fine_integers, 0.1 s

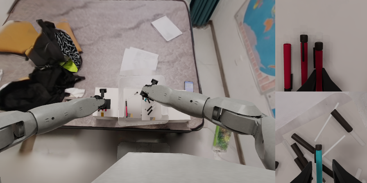R 502 -17 170, 27 -9 -96, -45 -89 -4, 30. L 422 291 152, 20 0 -98, 3 -100 1, 8. Base. Head 0 68. Camera 160 58 1094, 37 1 -93, 2 -100 0
50176,-1656,16959,29974,-7182,4506,2976,42228,29147,15163,31208,429,3230,848,0,0,0,0,11871

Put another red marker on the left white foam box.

50048,-1658,15815,29955,-6983,4560,3034,42280,28882,14165,31204,360,3238,0,-4,0,-5,0,11866
